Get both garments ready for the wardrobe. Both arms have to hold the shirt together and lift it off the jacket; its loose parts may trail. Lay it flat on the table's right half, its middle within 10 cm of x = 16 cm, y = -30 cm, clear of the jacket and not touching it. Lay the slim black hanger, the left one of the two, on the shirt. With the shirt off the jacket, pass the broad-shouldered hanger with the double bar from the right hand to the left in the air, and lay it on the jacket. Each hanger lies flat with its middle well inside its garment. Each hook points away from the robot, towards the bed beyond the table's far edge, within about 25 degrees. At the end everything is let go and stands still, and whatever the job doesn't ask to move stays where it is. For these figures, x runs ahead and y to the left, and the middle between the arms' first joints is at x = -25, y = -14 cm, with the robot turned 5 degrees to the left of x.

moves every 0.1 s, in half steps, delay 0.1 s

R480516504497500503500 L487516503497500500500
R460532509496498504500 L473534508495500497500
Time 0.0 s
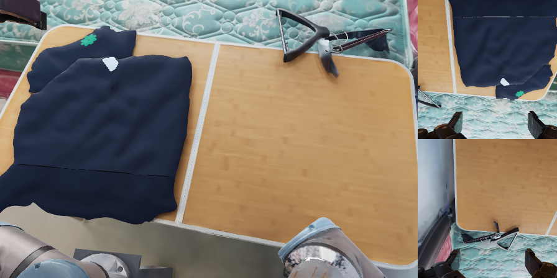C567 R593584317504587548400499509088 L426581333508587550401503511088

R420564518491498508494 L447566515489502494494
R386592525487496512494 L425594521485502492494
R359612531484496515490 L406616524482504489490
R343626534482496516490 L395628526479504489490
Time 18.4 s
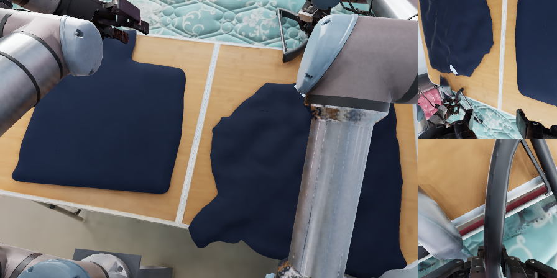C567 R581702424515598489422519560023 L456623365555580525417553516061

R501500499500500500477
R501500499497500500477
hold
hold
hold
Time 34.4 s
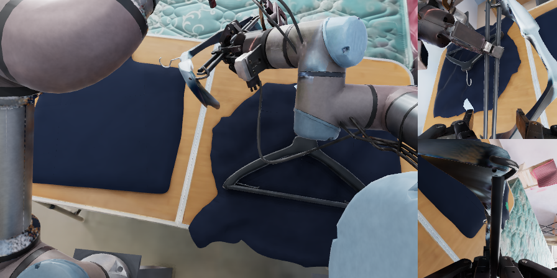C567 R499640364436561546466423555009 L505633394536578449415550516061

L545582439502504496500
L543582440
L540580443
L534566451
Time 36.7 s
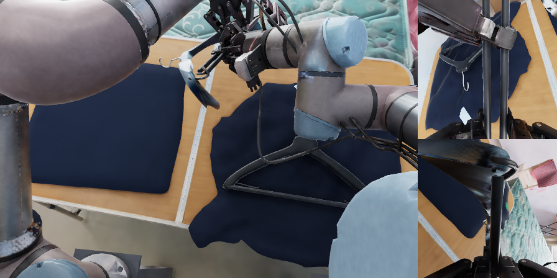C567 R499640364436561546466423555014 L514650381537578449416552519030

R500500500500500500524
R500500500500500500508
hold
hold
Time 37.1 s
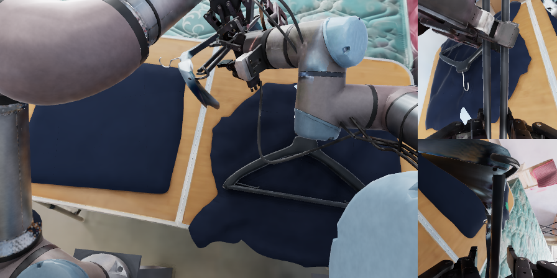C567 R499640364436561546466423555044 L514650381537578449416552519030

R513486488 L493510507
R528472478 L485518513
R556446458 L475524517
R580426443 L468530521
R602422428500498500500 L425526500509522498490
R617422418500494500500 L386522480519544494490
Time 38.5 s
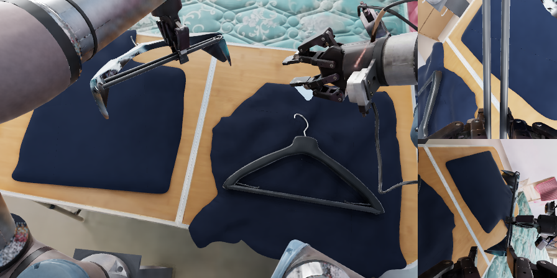C567 R538625339430562537459424550044 L472655371515589457451545575030

R632484408501480501500 L296506423540594488490
R620484415501480501500 L298508425540592488490
R595486432501484501500 L316526428533578489490
R577488445501486501500 L334544433527562492490
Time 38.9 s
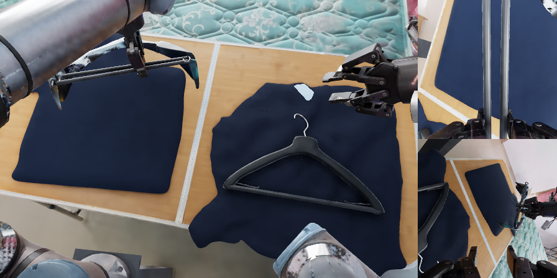C567 R553624329428562531455424547044 L451655363506594467482533592030

R550492463501492501500 L358570439517542495490
R531494478 L379590444510526499490
R516496488 L404596454506514500490
R509498495 L423598461503506500490
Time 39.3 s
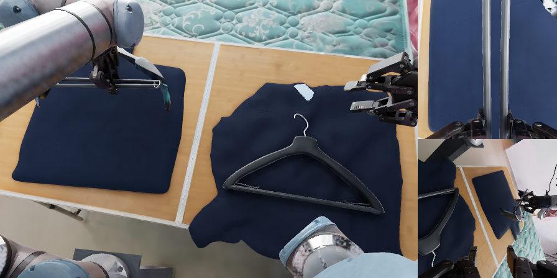C567 R561623322426561528454423544044 L430662355502597477507523597030

R506498498 L448588474
L467580481
L479556489
L488538492
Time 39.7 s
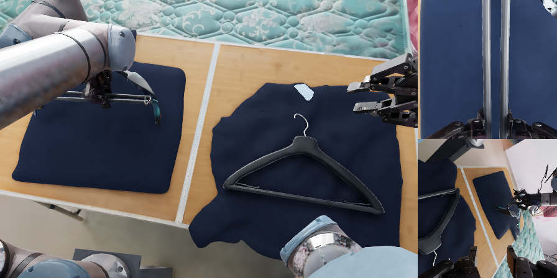C567 R562623322426561528454423544044 L424672352502598478509522597030

L493522495
L496512496
L497508497
L497504497
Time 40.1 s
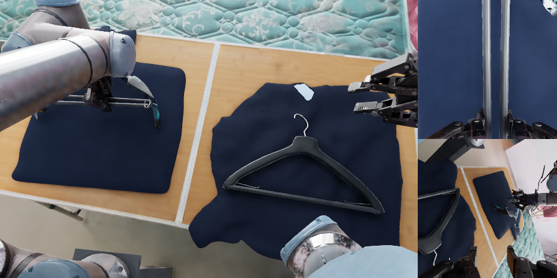C567 R562623322426561528454423544044 L423676351502598478509522597030

L497504497
L497502497
hold
hold
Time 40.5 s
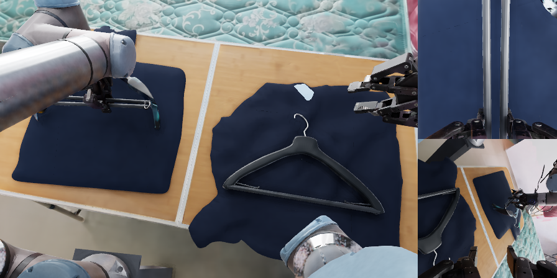C567 R562623322426561528454423544044 L422676351502597478509522597030

hold
hold
L501498501500500500527
L501498501500500500527
L501498501500500500527
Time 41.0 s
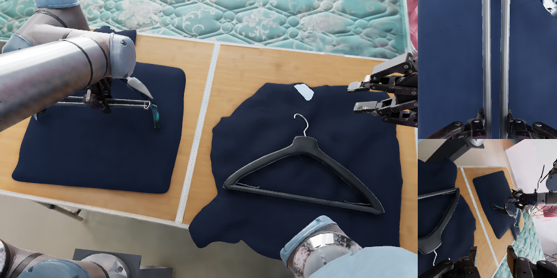C567 R562623322426561528454423544044 L422676351502597477509522597030

L501498501500500500527
L501498501500500500521
hold
L501472507
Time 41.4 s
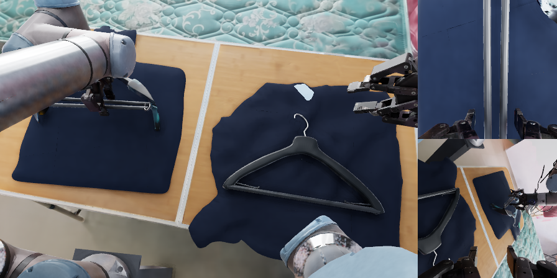C567 R562623322426561528454423544044 L422676351502597477509522597057

L501446513
L499414520
L499390523
L499366523
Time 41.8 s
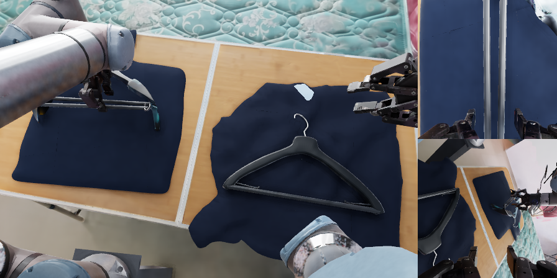C567 R562623322426561528454423544044 L423672352502597477509523597057

L499350520
L500334516
L502326511
L504334507
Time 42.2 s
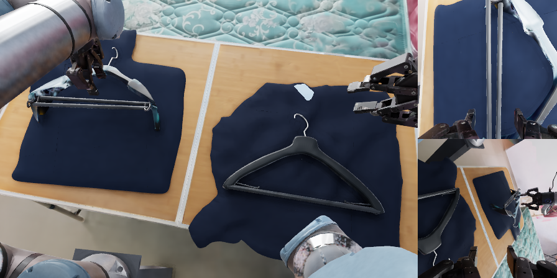C567 R562623322426561528454423544044 L423654355502597477509523597057

L504348504
L503376503
L503402500
L503434500
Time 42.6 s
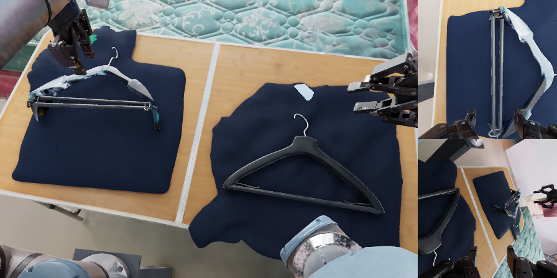C567 R562623322426561528454423544044 L423637356502597477509523597057

L501460499
L500478500
L500490500
L500494500
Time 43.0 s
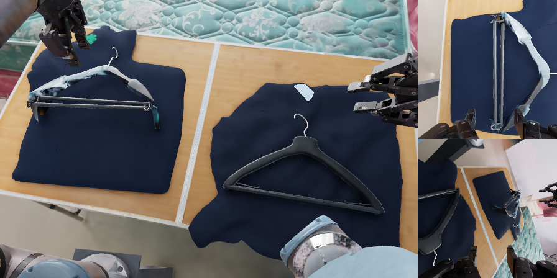C567 R562623322426561528454423544044 L423629356502597477509523597057

hold
hold
hold
hold
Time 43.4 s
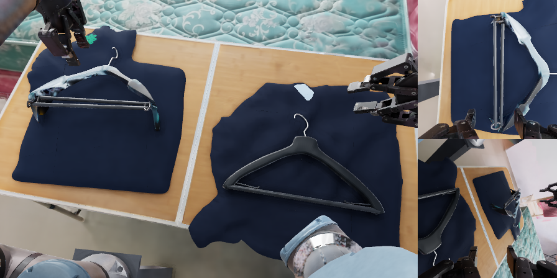C567 R562623322426561528454423544044 L423629356502597477509522597057

hold
hold
hold
hold
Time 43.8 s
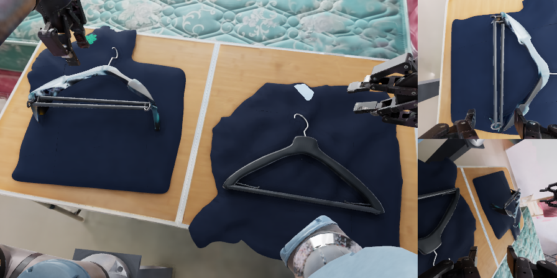C567 R562623322426561528454423544044 L423629356502597477509522597057

hold
hold
hold
hold
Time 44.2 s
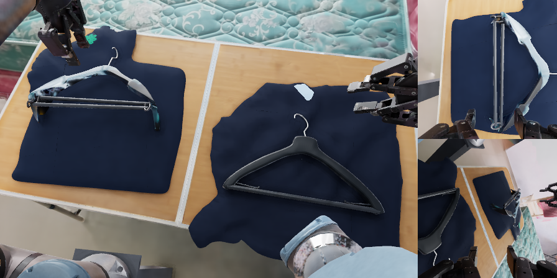C567 R562623322426561528454423544044 L423629356502597477509522597057

hold
hold
hold
hold
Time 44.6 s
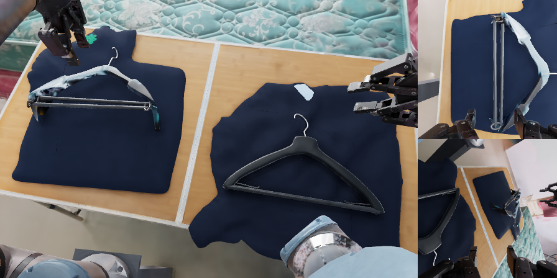C567 R562623322426561528454423544044 L423629356502597477509522597057

done
